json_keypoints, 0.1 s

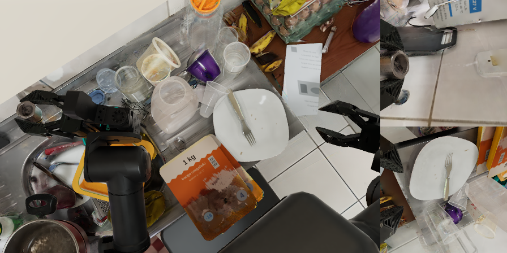R 167 -366 117, 75 37 -54, 66 -39 65, 56. L 577 250 265, 68 73 -12, 72 -69 -7, 40. Camera 217 30 970, 15 -11 -98, -57 -82 0
{"right": {"points": [77.1, -410.2, 182.4, 142.4, -351.1, 92.3, 192.6, -380.8, 141.7]}, "left": {"points": [495.6, 162.8, 279.8, 598.5, 229.2, 263.0, 555.3, 270.3, 267.1]}}

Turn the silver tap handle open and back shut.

{"right": {"points": [70.6, -404.0, 176.8, 137.8, -347.5, 87.6, 184.2, -370.7, 136.3]}, "left": {"points": [480.6, 180.9, 282.0, 591.2, 232.2, 264.8, 557.7, 276.0, 269.3]}}
